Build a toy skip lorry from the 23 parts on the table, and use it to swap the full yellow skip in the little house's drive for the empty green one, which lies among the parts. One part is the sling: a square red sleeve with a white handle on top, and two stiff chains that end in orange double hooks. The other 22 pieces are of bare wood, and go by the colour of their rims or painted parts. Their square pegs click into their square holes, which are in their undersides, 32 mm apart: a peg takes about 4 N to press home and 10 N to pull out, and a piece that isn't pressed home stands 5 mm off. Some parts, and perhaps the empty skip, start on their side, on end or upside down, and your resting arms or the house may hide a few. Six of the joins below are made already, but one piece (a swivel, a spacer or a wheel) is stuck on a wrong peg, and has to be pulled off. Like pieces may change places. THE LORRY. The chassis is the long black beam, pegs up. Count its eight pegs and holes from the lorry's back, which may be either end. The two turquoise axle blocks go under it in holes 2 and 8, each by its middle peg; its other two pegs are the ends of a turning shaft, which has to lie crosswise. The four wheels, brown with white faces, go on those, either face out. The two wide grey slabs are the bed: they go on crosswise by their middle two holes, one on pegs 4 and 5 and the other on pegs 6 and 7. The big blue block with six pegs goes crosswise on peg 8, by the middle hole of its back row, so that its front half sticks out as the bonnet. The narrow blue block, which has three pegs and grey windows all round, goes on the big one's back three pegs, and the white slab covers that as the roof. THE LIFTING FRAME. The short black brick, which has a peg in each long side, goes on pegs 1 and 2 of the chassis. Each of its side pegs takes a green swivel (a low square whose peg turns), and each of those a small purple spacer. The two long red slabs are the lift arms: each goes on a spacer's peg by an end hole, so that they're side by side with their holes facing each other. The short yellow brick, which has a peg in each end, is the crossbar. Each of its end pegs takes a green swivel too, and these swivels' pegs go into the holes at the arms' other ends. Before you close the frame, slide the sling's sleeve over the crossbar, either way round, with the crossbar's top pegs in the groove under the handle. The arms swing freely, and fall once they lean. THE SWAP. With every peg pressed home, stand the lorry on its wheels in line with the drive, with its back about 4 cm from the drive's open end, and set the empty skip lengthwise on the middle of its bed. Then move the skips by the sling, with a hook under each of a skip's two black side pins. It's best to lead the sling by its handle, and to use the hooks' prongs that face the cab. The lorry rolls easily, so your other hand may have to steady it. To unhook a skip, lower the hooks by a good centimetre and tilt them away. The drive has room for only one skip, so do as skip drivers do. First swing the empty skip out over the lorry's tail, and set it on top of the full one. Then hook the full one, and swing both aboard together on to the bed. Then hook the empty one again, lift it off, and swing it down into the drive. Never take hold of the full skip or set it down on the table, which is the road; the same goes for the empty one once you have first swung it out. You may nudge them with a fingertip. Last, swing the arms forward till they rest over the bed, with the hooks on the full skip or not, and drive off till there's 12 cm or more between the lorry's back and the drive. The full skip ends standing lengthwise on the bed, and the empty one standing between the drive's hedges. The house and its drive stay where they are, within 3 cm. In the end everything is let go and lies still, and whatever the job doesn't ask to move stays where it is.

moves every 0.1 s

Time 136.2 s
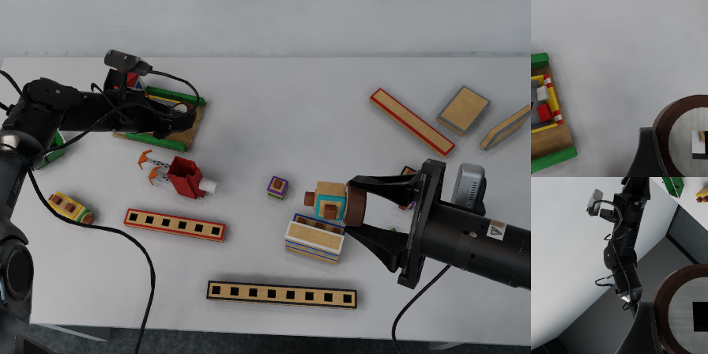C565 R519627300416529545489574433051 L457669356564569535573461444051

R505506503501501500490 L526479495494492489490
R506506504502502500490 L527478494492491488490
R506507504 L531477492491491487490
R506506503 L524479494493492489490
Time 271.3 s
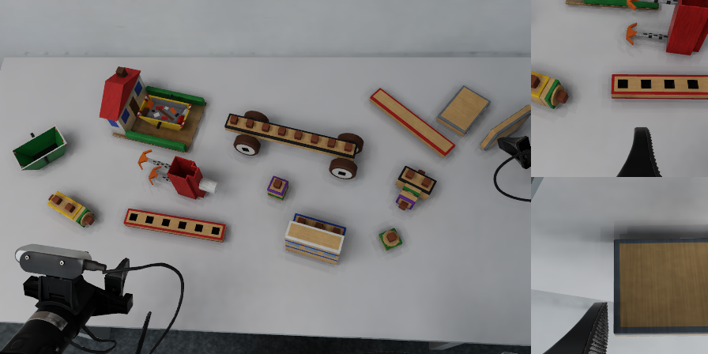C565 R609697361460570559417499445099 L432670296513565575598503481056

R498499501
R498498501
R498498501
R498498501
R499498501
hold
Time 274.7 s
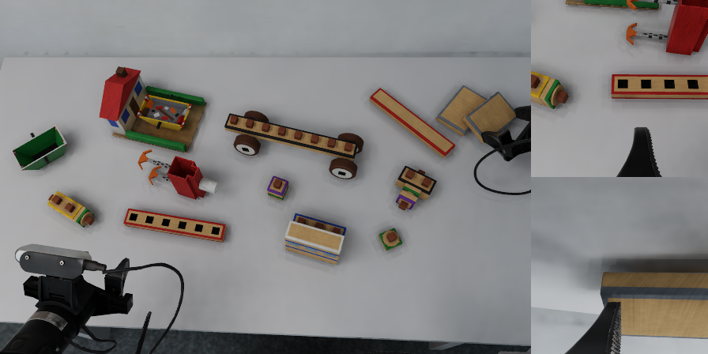C565 R604705368459570559417499444075 L432670296513565575598503481056

R500500499500500500460
R500500499500500500460
R500500499500500500460
R500500499500500500466
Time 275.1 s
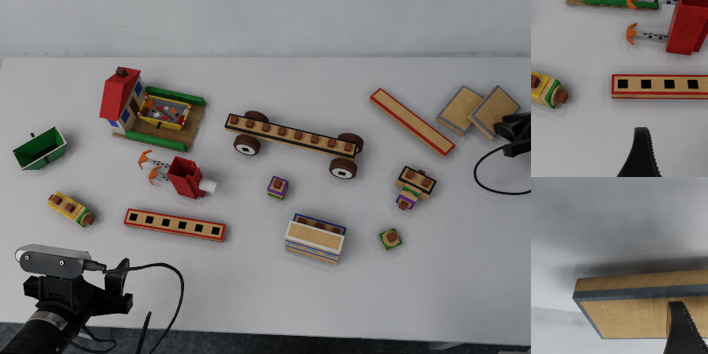C565 R604705368459570559418500443011 L432670296513565575598503481056

R500500499500500500481
hold
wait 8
R499500500
R500500500500500500540
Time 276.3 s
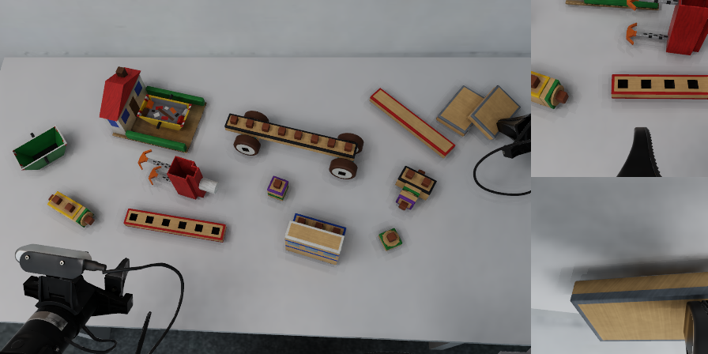C565 R604705368459570559418500443006 L432670296513565575598503481056

R500500500500500500540
R500499500500500500540
R500500500500500500540
R500500500500500500540
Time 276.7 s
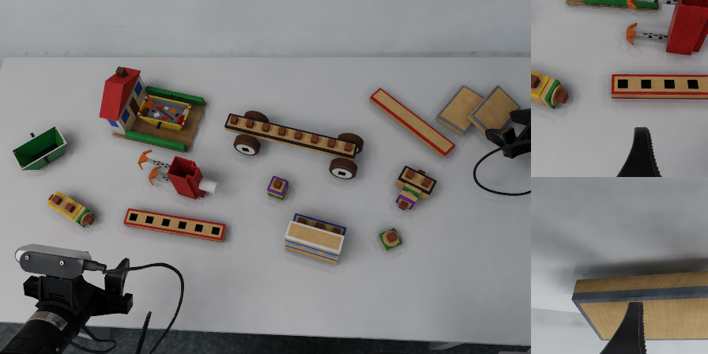C565 R604705368459570559417500444070 L432670296513565575598503481056

R500500500500500500538
R500500500500500500522
R500500500500500500508
hold
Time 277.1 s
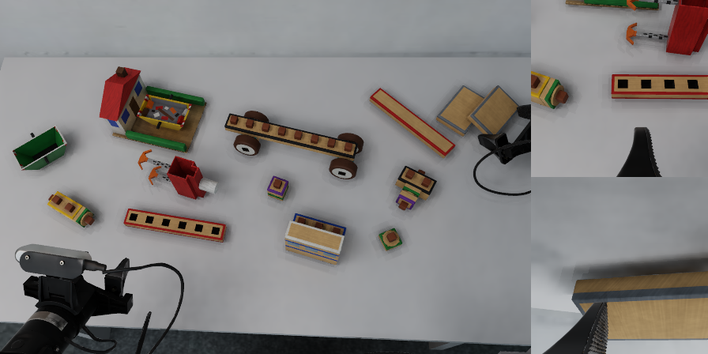C565 R604705368459570559417500444099 L432670296513565575598503481056

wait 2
R502497497
R504493495
R506487490
R509483486
R510482482
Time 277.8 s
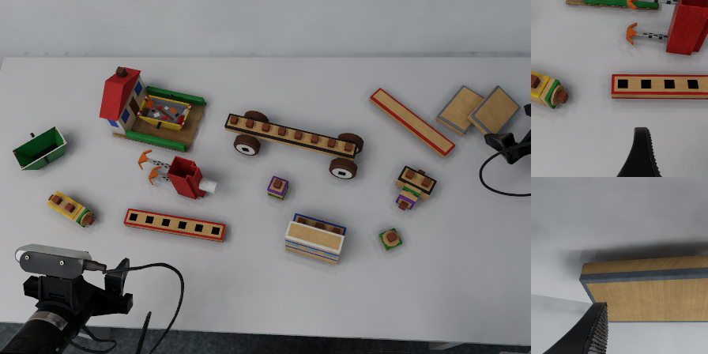C565 R606700366460570560417502444099 L432670296513565575598503481056

R510482481
R506489486
R502495491
R499499495
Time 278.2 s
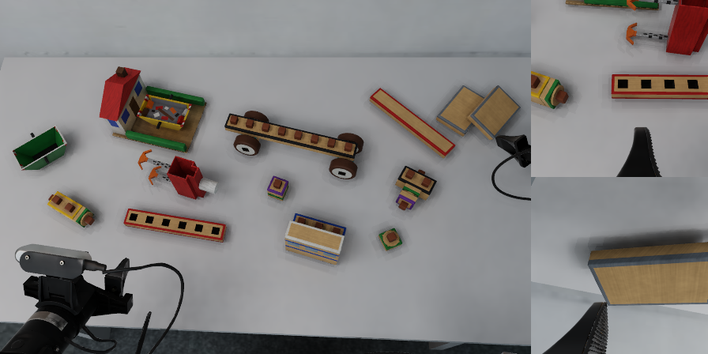C565 R608697363461570560417502444099 L432670296513565575598503481056

R498500496
R498500496
R499500496
R499500497
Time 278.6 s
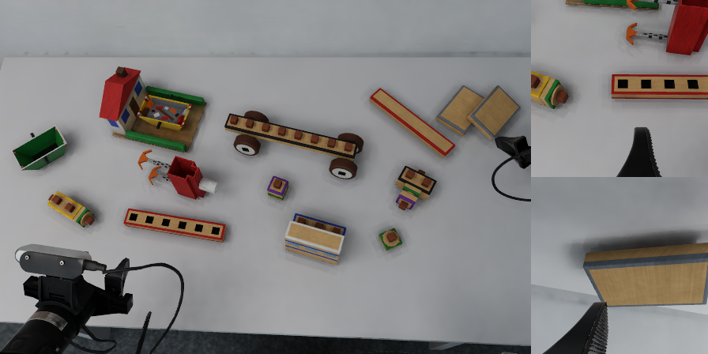C565 R608697362459570559418501443099 L432670296513565575598503481056

hold
hold
hold
hold
R500499501503496497500
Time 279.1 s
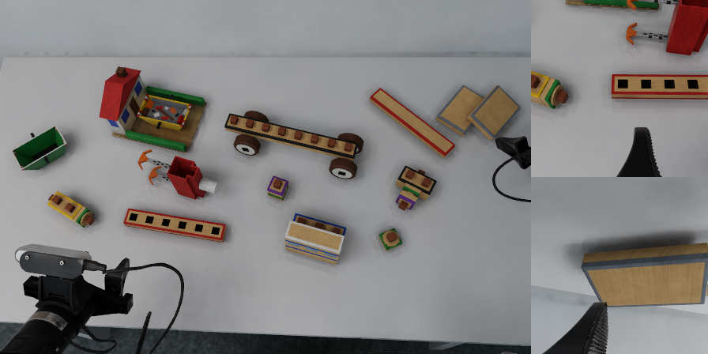C565 R608697362459570559418500443099 L432670296513565575598503481056

R500499503505491493500
R500498504508486489500
R501497505511483486500
R501497506512482485500
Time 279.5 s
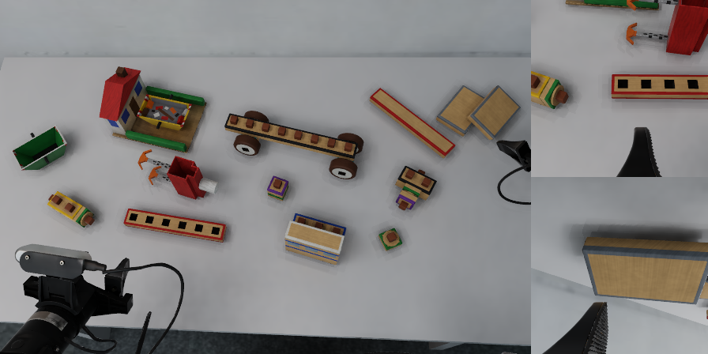C565 R608696362458569559427513433099 L432670296513565575598503481056

R501498507512481485500
R501499507512481485500
R501500507512481485500
R501501507512481485500
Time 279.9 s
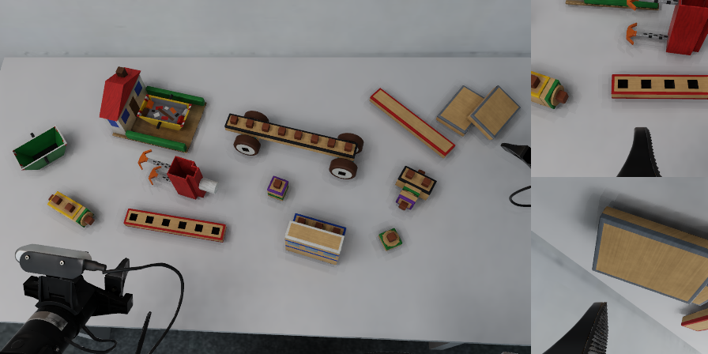C565 R608695363458569559446533423099 L432670296513565575598503481056

R501500507512481485500
R501500507512481485500
R501500506512481484500
R501500506513481484500
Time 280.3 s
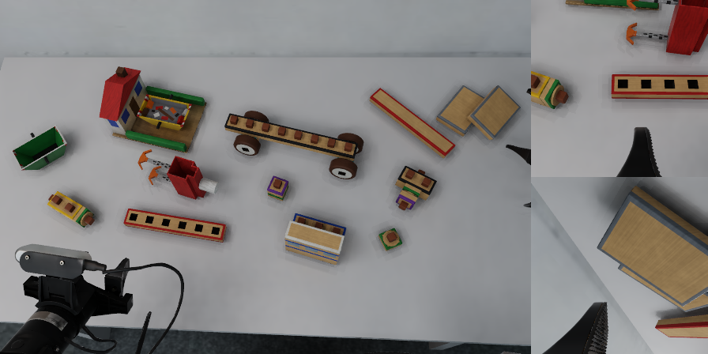C565 R608694364457568559468550419099 L432670296513565575598503481056

R500500506513481484500
R500500507513480485500
R500500507512481485500
R500500507512481485500
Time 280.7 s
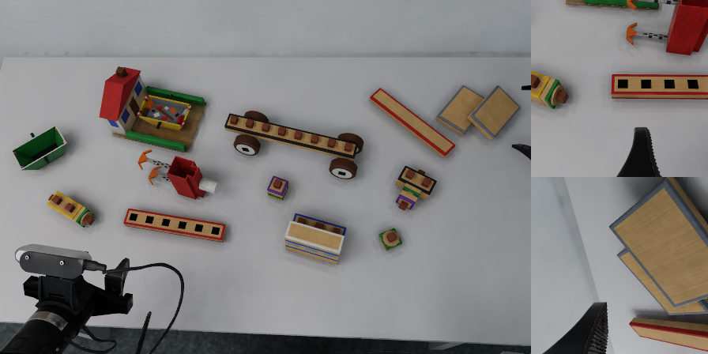C565 R608693365456568559494563423099 L432670296513565575598503481056

R501500506513481484500
R500500507513481484500
R500500507513481485500
R500500507513481485500
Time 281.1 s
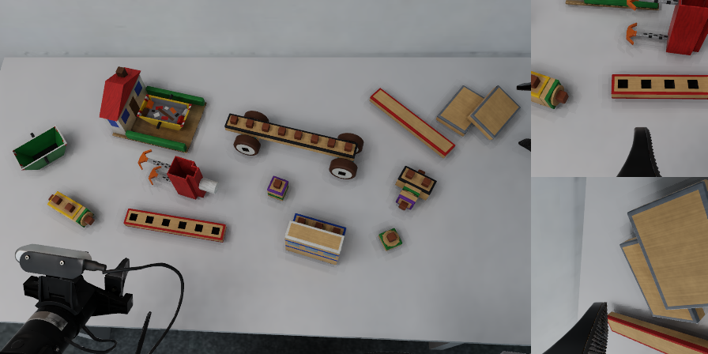C565 R609692367455567559519571433099 L432670296513565575598503481056

R499500507513481485500
R499500506513481484500
R500500506513481484500
R499500506513480484500
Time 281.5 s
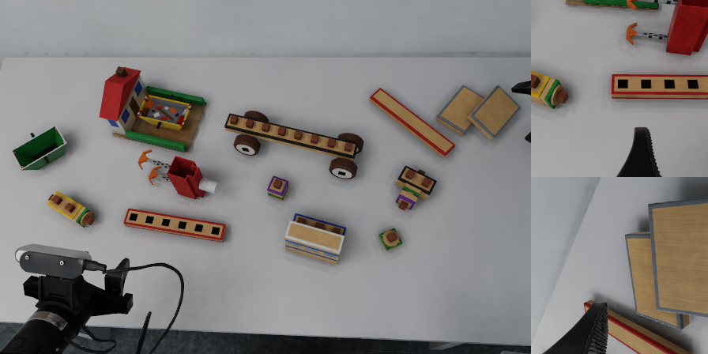C565 R609692367454567558543574449099 L432670296513565575598503481056

R499500507514480485500
R499500507514481485500
R499500507514481485500
R499499507514481485500
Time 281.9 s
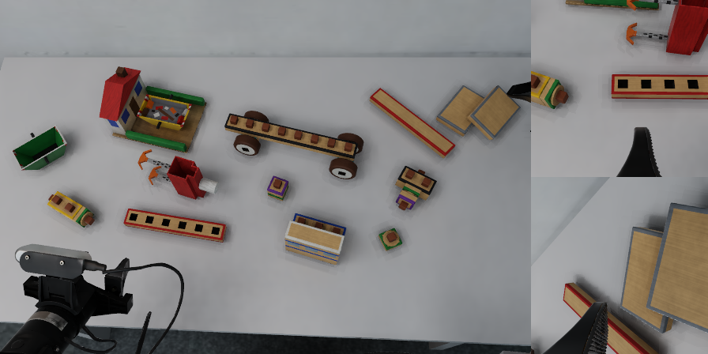C565 R609691368453567558563571470099 L432670296513565575598503481056

R499499506514481485500
R499499506514481484500
R499500506514481484500
R499500506514481485500
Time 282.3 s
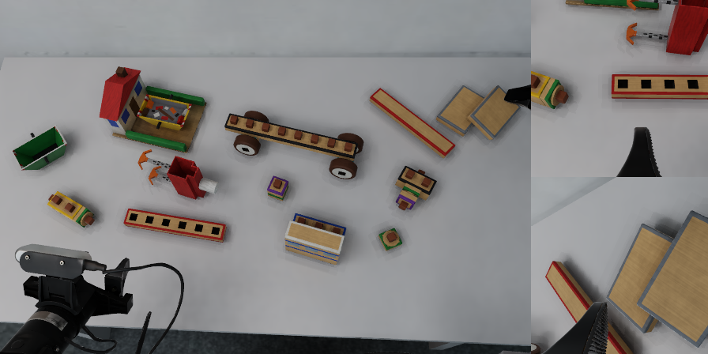C565 R609690369452566558578562493099 L432670296513565575598503481056

R499500506514481485500
R498500506514481485500
R499500506514481485500
R499500506514481485500
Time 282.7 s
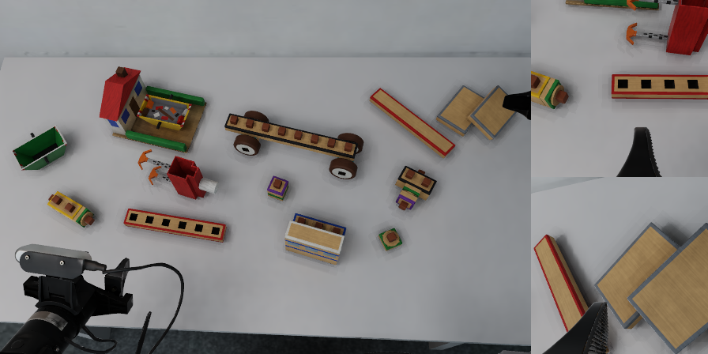C565 R609690370451566557586548518099 L432670296513565575598503481056

R499500506514481485500
R498500506514482485500
R498500506514482485500
R498500506514481485500
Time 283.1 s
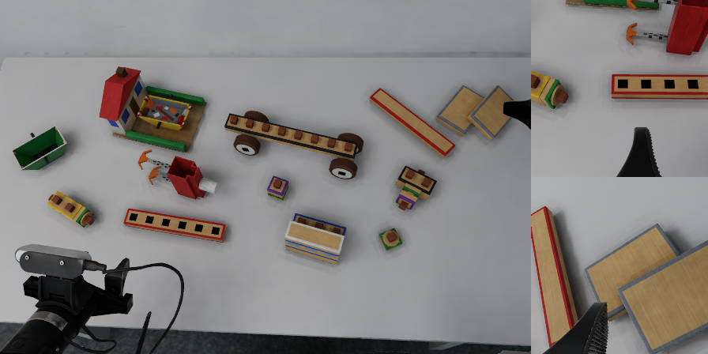C565 R609689370451565557587530540099 L432670296513565575598503481056

R498500506514481485500
R498500506514481485500
R498500505514481485500
R498500505515481485500
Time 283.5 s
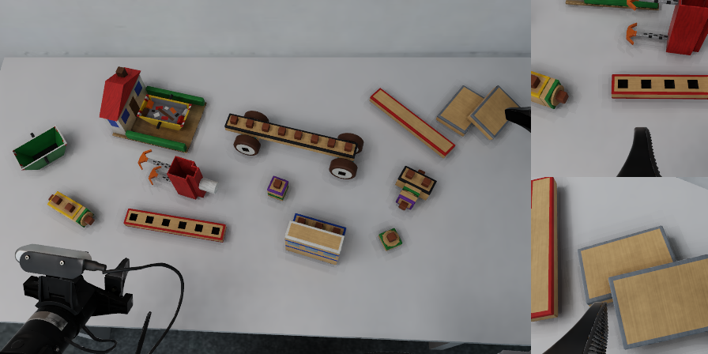C565 R610689371450566557580510559099 L432670296513565575598503481056

R498501505515481486500
R498510504509487491500
R498517503504492495500
R498520502500496498500
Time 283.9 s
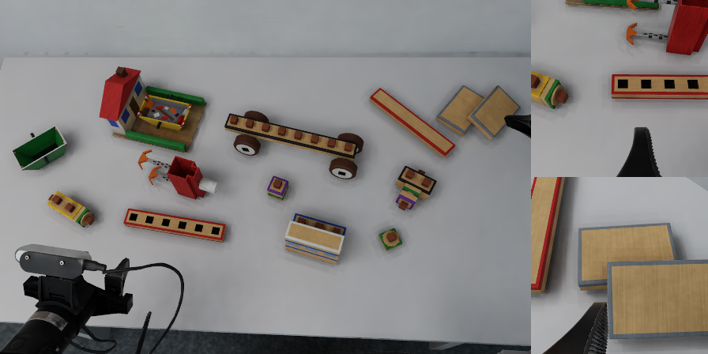C565 R610692371449566555572497570099 L432670296513565575598503481056

R498519502
R498517502499498499500
R499516502
R499515502
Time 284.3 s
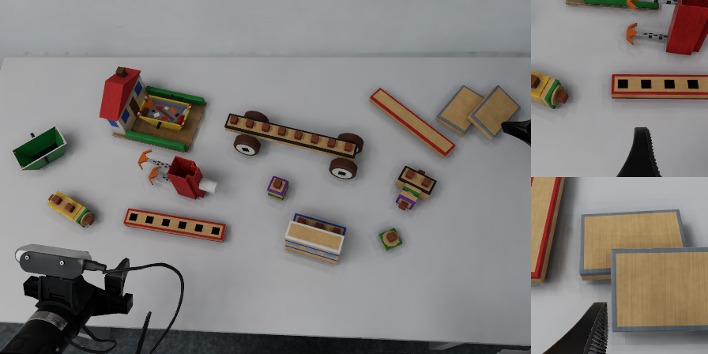C565 R609695370448566553571499571099 L432670296513565575598503481056

R499514503
R499514503500500500500
R499514503
R499511504
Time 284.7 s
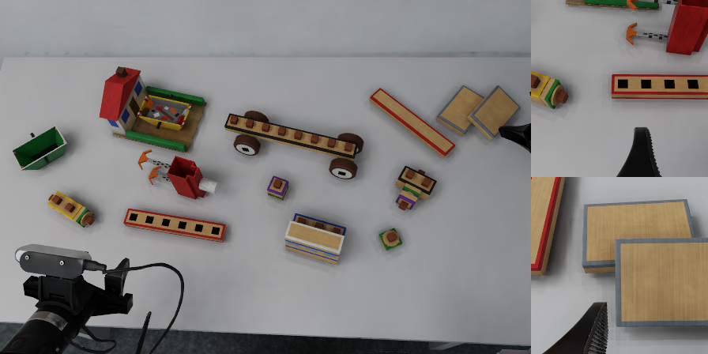C565 R609698370447567552570500572099 L432670296513565575598503481056

R499508505
R500505505
R500504505
R499504505
